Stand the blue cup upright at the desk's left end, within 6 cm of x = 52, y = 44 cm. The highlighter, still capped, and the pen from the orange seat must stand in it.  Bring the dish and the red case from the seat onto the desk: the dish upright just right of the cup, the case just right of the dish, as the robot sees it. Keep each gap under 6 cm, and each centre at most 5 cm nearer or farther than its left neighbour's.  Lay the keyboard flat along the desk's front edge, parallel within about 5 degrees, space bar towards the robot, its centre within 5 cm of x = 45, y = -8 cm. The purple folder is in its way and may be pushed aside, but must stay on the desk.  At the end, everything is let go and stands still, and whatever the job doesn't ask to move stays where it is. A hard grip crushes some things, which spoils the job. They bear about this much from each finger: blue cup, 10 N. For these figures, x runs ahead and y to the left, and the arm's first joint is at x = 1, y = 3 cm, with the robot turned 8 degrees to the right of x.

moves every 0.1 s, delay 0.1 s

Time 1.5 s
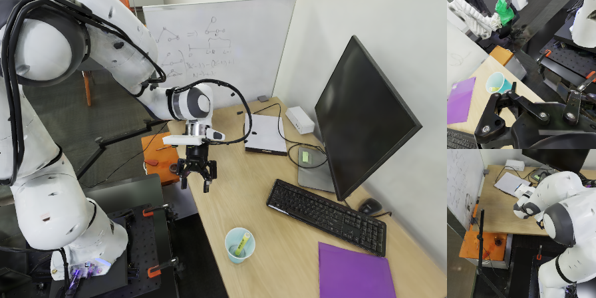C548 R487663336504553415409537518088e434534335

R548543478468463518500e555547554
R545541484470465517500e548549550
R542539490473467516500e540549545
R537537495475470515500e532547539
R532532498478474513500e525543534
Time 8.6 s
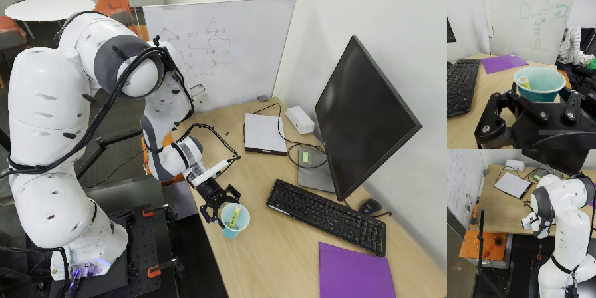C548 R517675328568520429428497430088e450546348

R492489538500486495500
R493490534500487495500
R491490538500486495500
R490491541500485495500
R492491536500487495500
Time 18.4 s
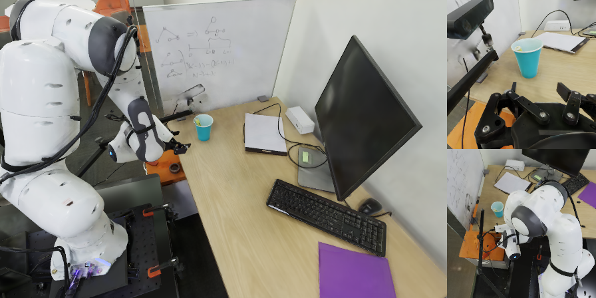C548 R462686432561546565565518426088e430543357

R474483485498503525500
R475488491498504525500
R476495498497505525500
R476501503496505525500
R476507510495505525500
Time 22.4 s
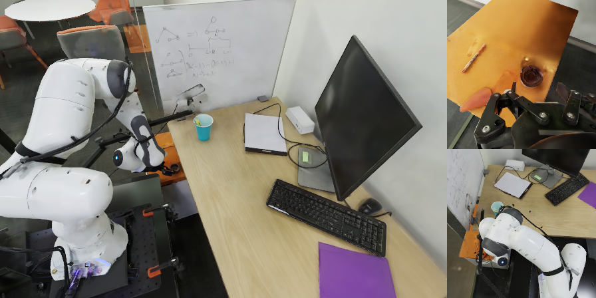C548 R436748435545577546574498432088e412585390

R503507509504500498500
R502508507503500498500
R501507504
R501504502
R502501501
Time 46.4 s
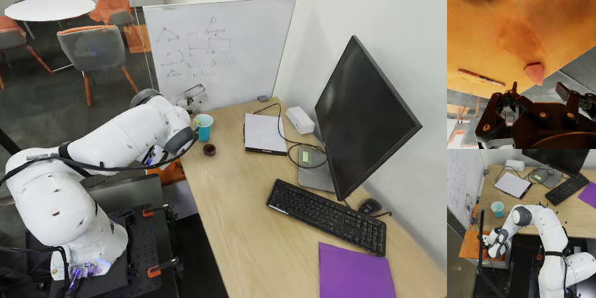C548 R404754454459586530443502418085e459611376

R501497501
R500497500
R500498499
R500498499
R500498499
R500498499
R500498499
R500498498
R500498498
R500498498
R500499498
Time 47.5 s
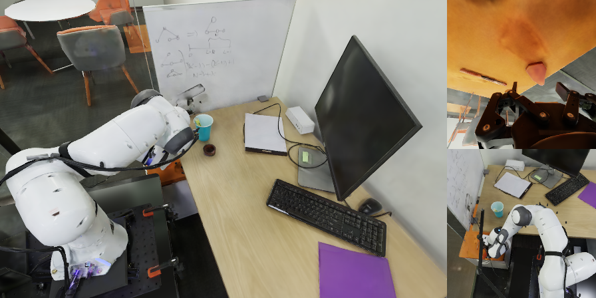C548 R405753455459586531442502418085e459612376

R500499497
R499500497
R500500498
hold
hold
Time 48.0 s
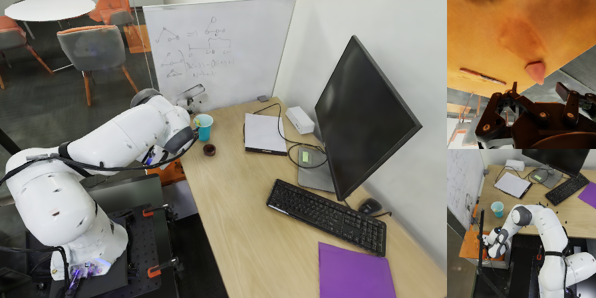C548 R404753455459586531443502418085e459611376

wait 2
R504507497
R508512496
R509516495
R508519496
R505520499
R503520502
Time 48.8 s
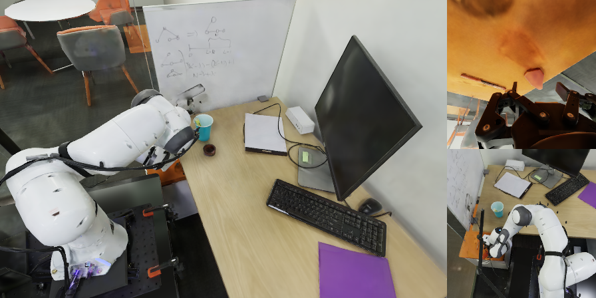C548 R407755452461587529443502418085e459612376

R501518504
R501516505
R500513505
R501511505
R501509504
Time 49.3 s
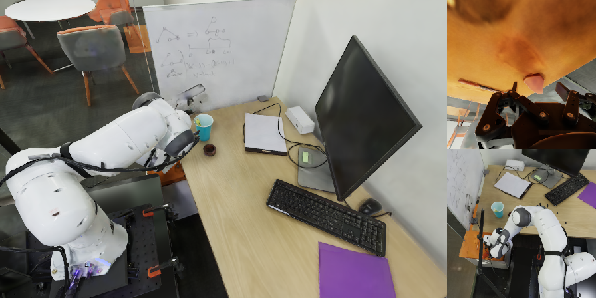C548 R407758452461587530443502418085e459614376

R500509504
R500509504501499501460
R500508503501499501460
R499505503501499501460
R498502503501500501460
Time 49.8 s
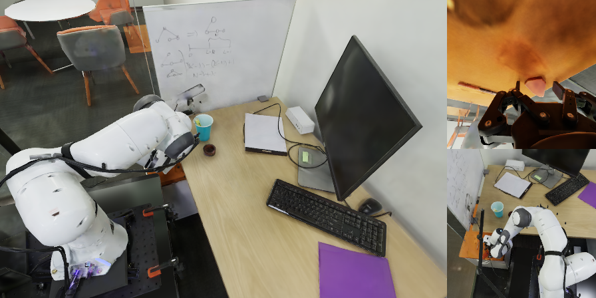C548 R408760452460587530443502418061e459616375

R498500502501500501460
R499499500500500500460
R499500499500500500460
R499500499500499500460
R499500499500499500460
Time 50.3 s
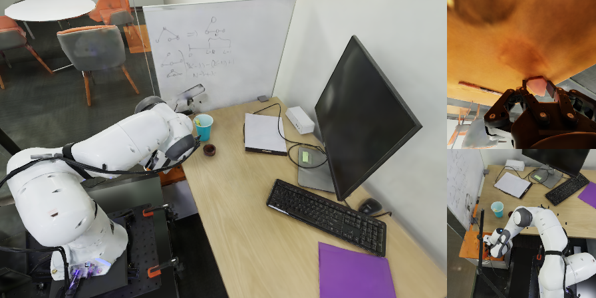C548 R408760453460586531443502418050e460617375

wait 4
R499496499
R498493499
R496488500
R495483501
R492478502
R490474502
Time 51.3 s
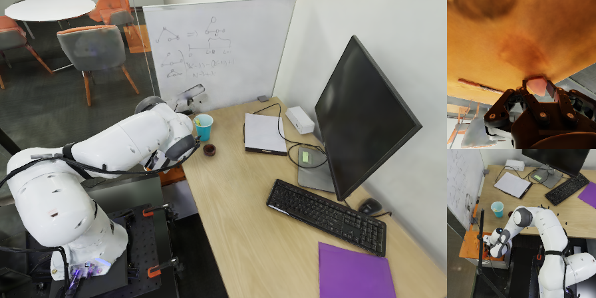C548 R406758454459586531443503418050e460617375

R492476500
R495480497
R498485495498501498490
R500488494497502499490
R500489494497502499490
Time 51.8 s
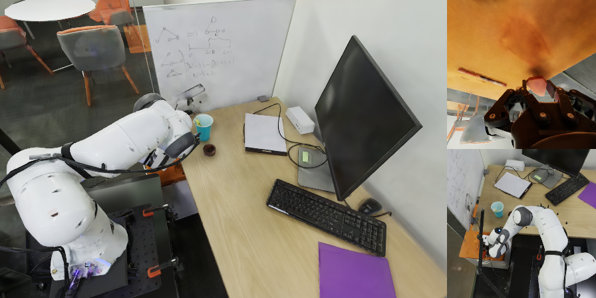C548 R404755455458585531445503417050e460614375

R501490495497502499490
R502491496498502498490
R503493497
R504496499
R503498500
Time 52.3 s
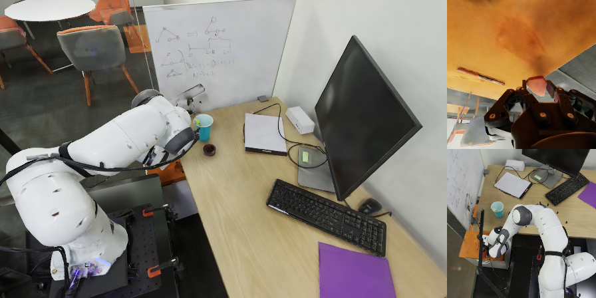C548 R404752454459586529443501418050e459611376

R502500501
R501502501
R500502501
R499502502
R498502502
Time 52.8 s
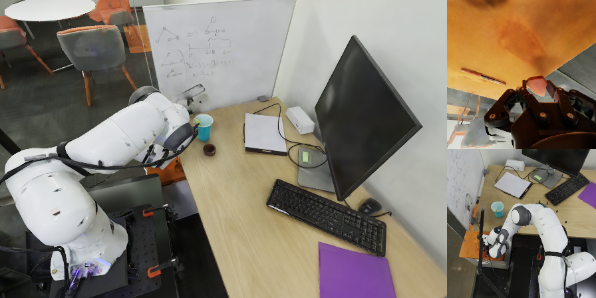C548 R405752454460587530443502418050e458609377

R498502502
R498502502
R498502502
R498502502
R498502502
R499501503
R499501503
R500500504
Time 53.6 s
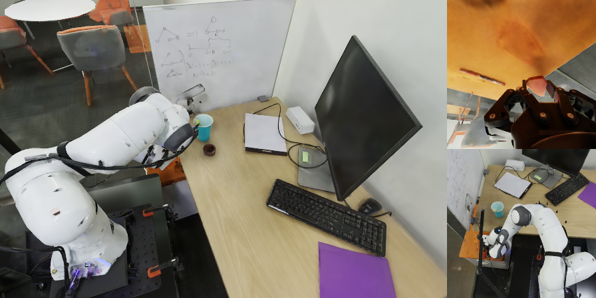C548 R405752453460587530443502418050e458610377

R500500503
R500500502
hold
hold
hold
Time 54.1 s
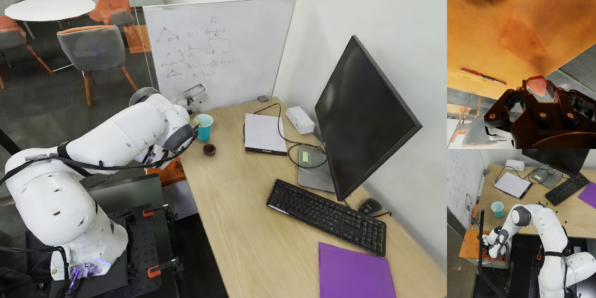C548 R405752454460586531442502418050e458610377

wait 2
R500501496498501501490
R500502492496504501490
R499503488493506502490
R499503485491508502490
R499503482490509502490
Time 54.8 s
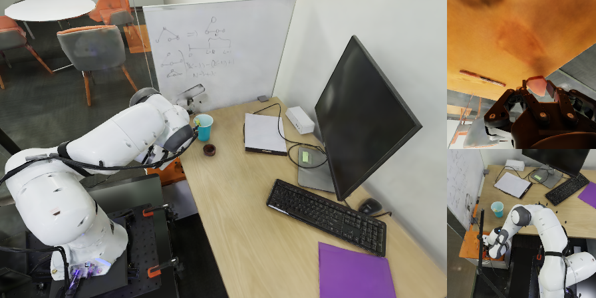C548 R404753453460586530440500420050e458610377

R499502479489509502490
R499501476487510502490
R500500473486510502490
R501498470484511502490
R503496468483512501490
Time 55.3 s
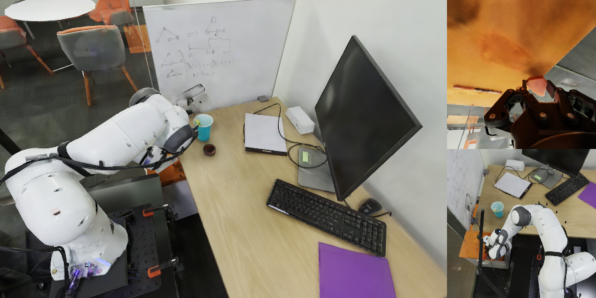C548 R403755448458587526431489428049e458610377

R504491465482513501490
R504487462481513501490
R505480458480514501490
R506474456479514501490
R508462453479513500490
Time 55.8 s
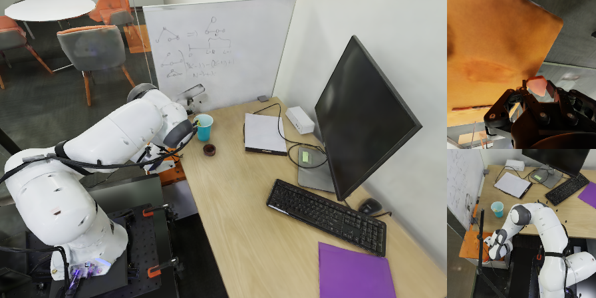C548 R401753438457589517421473445049e457602377

R510452451478513500490
R514439452480510497490
R518429454482508496490
R516442462486505496490
R520436464488503495490
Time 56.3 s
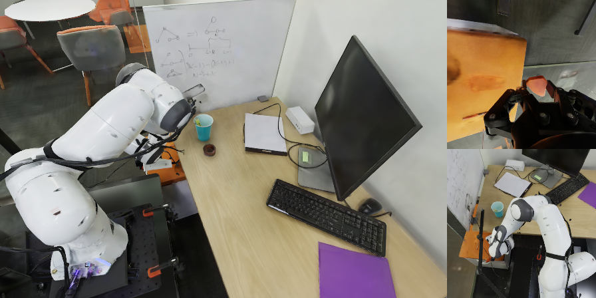C548 R404739430459591507416466457049e456585374

R523432465489502494490
R530425466492500494490
R526439471493500494490
R532437470494499494490
R540440470496496495490
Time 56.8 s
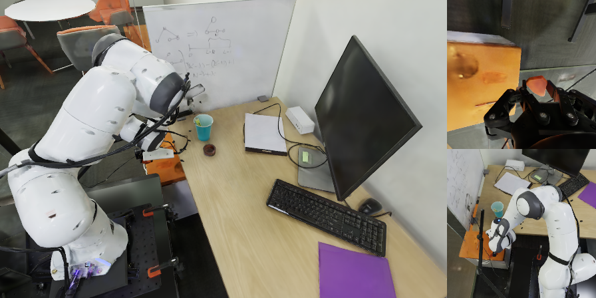C548 R412719425463593502415468457049e455565363

R549437471499494497490
R554444473501492498490
R555454473502492499490
R550463474502491500490
R533474478501493500490
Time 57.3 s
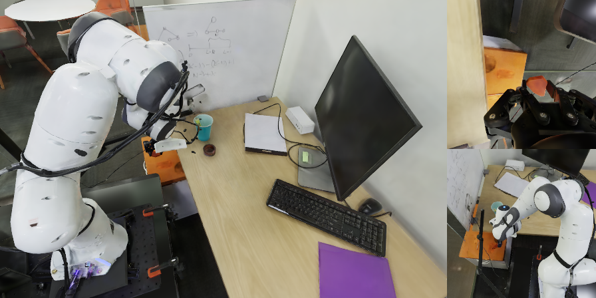C548 R430702421464593503419470449049e457552347

R531478482501493501490
R533479484502492502490
R539478485503491502490
R535481487502494502490
R538482488503494502490
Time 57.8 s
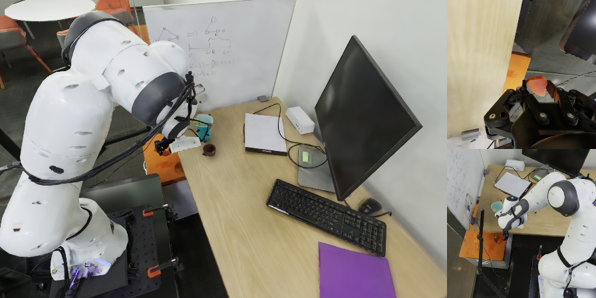C548 R443696417461592505425472440049e461549336

R538482489503493502490
R542481490504491502490
R533484492503493502490
R535486492504493502490e509503478
R536487492504493502490e512505478
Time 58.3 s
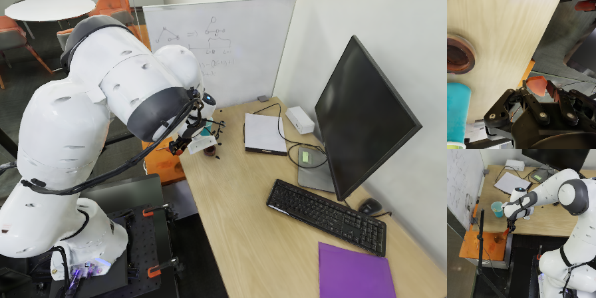C548 R458690415459591509432476431049e465549327

R541488492505492502490
R534491493504494502490
R536493493505493502490
R538495493506493501490
R543495492507492500490
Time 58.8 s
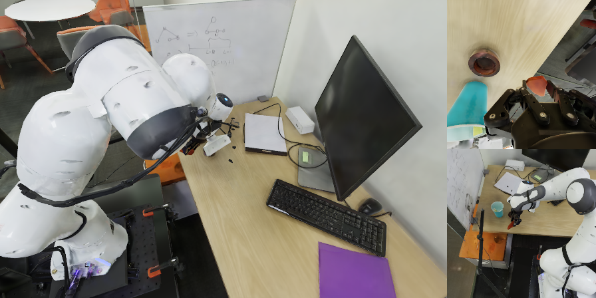C548 R473688413459590513438482424049e469552321

R534495493506493500490
R535499492506493500490
R537502492507493500490
R542504491508492500490
R535504492506494500490
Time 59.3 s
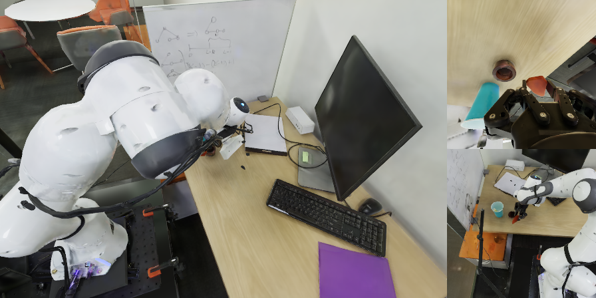C548 R487687412459589520444493418049e473556315

R536510491506493501490
R536515491506493501490
R538518491506492501490
R533517492505494501490
R522521494503495501490
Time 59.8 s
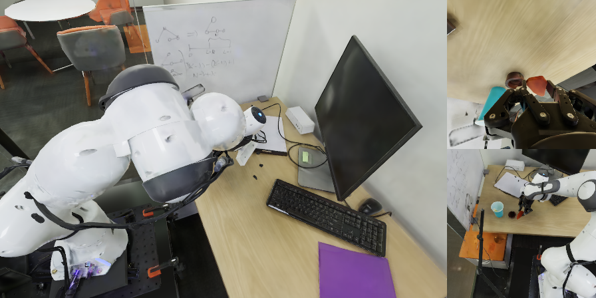C548 R500692410458587526450501414049e478564311

R512523495501497502490
R505523496500497501490
R503522497
R503519497
R504516498
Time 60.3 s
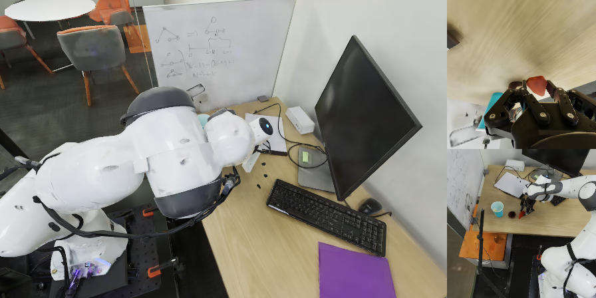C548 R502698409456586527451503413049e482570310

R504515498
R505514498498499499490
R505514497
R505513497
R504511497
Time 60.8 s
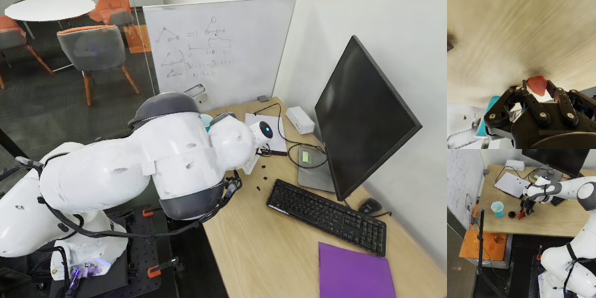C548 R502701410455585527452503412049e484573310

R504508497
R504506497
R504505497498499498490
R504505496498499498490
R504505496498499498490
R503504497
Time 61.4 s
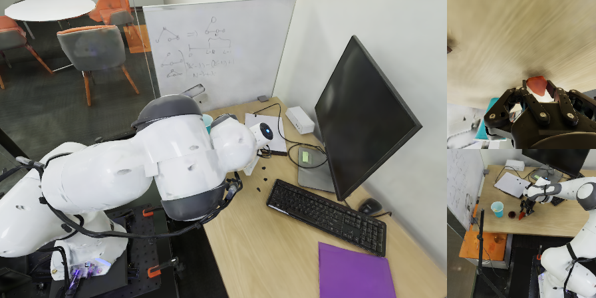C548 R503703410455585527452503412049e484574311

R502503498
hold
hold
hold
hold
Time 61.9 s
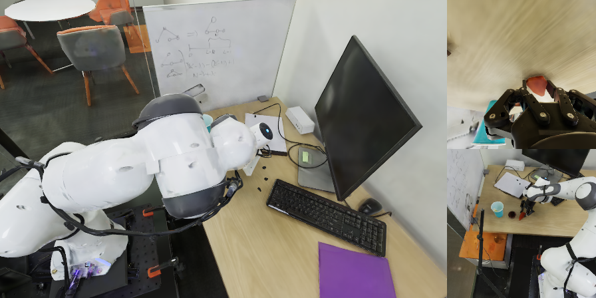C548 R503703409456586526453502412049e484574312

hold
hold
R500499499
R500499499
R499499498
R499499498
R499499498
R499499499
R499499499
R499499499
R498499499
R498499499
R498500499
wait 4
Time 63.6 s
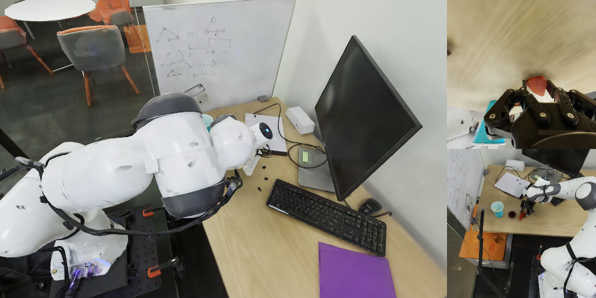C548 R503703409456586525453502412049e484574312

hold
R500500500500500500520
R500500500500500500520
R500500500500500500520
R500500500500500500515
R500500500500500500506
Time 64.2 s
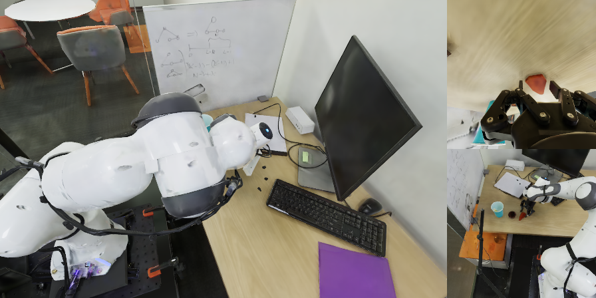C548 R503703409456586525453502412069e484573312

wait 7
R501493499
R503487499
R505474497
R506462496
R490462502498504501500
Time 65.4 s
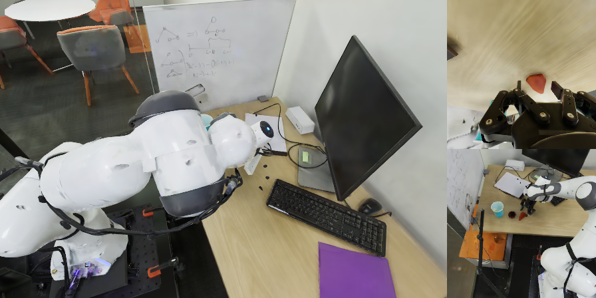C548 R506700409458587526452503412069e482571312

R474466508495509502500
R458472514493512502500
R464481513495510501500
R464483515495511500468
R464482517495513500468
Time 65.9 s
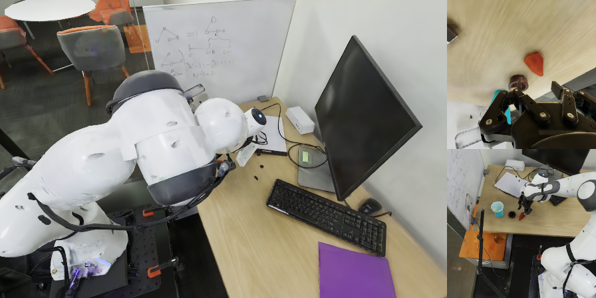C548 R495691413461589525441497419063e477561313

R461480520495515500470
R469483517496511500480
R469482518496511500489
R468481520496513500500
R464479523497515500500
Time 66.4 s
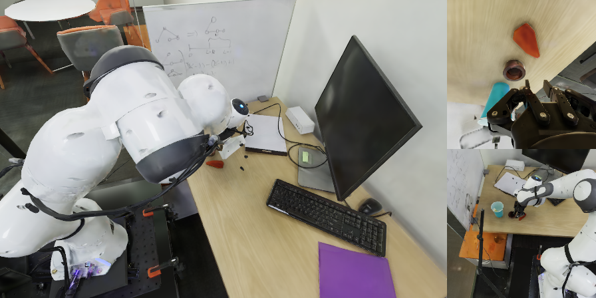C548 R484687418464590526431493428037e472555317

R471482519497511500500
R469481519497512500500
R469481522497513500500
R464479526498515500500e478482514
R471482521498511500500e482486511
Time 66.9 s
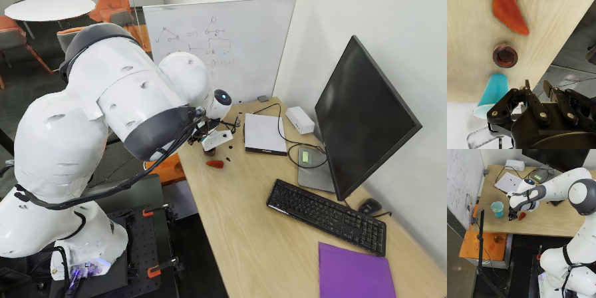C548 R472682425468591528420490441037e465549322

R470482522498512500500
R469482524498514501500
R465481529498516501500
R471483524499512501500
R470483526499512500500
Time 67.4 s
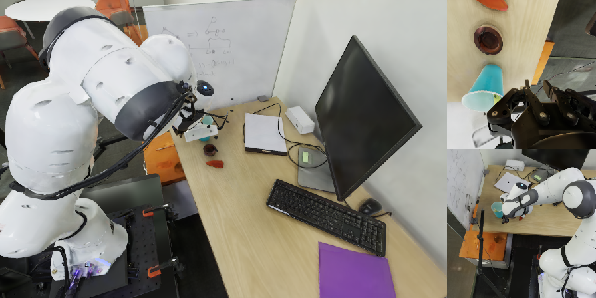C548 R459678433472591530412487455037e459544327

R469482527499513500500
R465481531499515501500
R471484526499512501500
R470485527499513501500
R470486529498514501500
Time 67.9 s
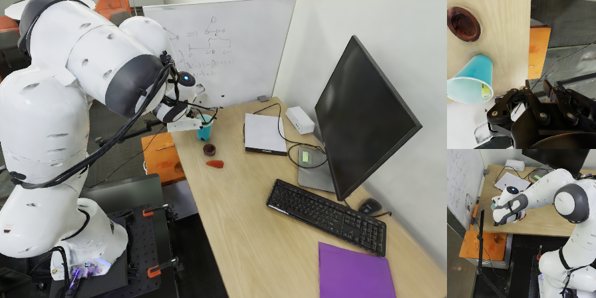C548 R448674440476592532406485470037e451541334

R466487532498516501500
R473488527499512501500
R471488531499513501500
R472489534498514501500
R468491538497516502500
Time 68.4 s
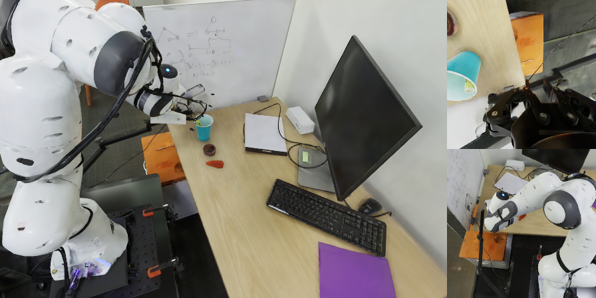C548 R437672449481592533402484489037e442539341

R472491533498512502500
R470493535498513502500
R470496536498514502500
R467500540497516502500
R463505543497517503500
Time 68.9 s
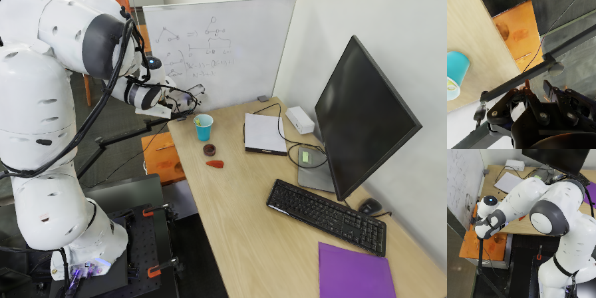C548 R426670459487593534402483508037e432539350

R462509544496518503500
R464513542496517503500
R466523541495517502500
R467531540494518502500
R471535535494516501500
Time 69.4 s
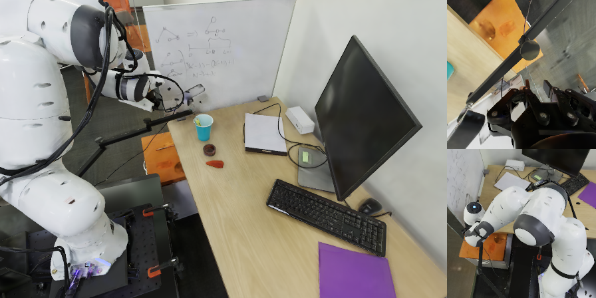C548 R415671470492594535406481530037e422542358

R473542533493517500500
R475548531492518499500
R479546526492516498500
R481552523491516497500
R483556519490517496500e469543538
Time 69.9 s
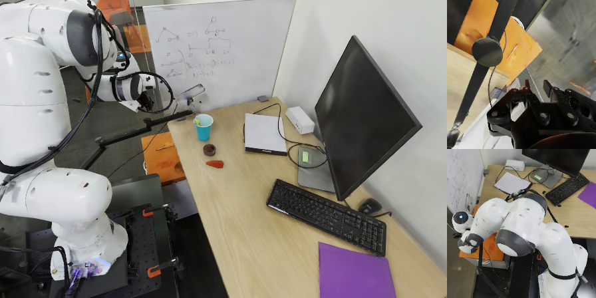C548 R407681479499595532416482551037e411550369

R487553516491515495500
R489557512491515494500
R491561509490516493500
R493558506490514493500
R494561505490515492500
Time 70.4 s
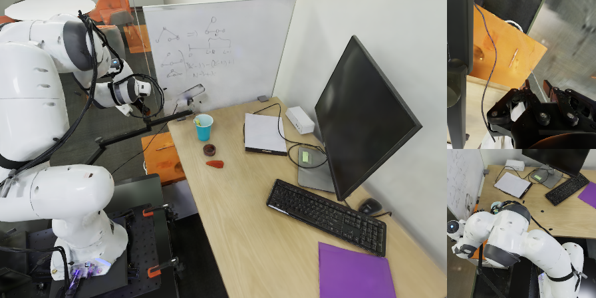C548 R403697482510597523430490570037e401561378

R496563503490515492500
R497562501491515492500
R499564500491515492500
R500566499491516492500
R501566498491516492500
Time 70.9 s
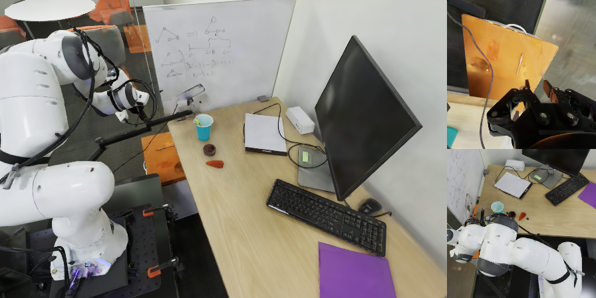C548 R403711481519597514443499582037e393573384

R502567498492516493500
R503568497493516493500
R504568496493516493500
R506568496494517493500
R506565497495516493500
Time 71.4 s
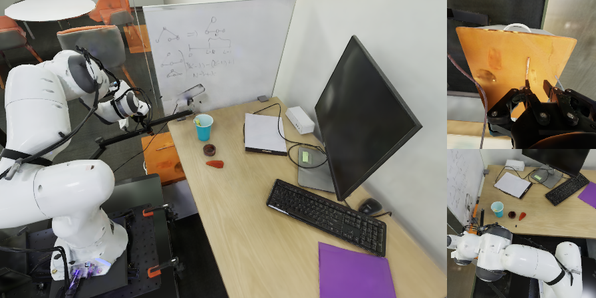C548 R407729481528596505462506592037e389589388

R505560498496514494500
R503553497497511495500
R502546497497509496500
R501540496497508496500
R500535495497507496500
